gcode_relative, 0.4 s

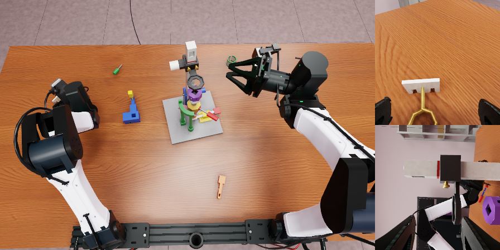R 410 -96 303, 30 95 -1, 2 -2 -100, 39. L 486 497 45, 53 75 -40, 81 -59 -4, 74. Camera 58 35 795, 37 -1 -93, -2 -100 1

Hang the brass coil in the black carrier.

T1 G91 G1 X0.0 Y0.0 Z0.0 A0.0 B0.0 C0.0 S38.4
T2 G91 G1 X0.4 Y-0.7 Z0.8 A0.0 B-0.1 C-0.2 S74.4
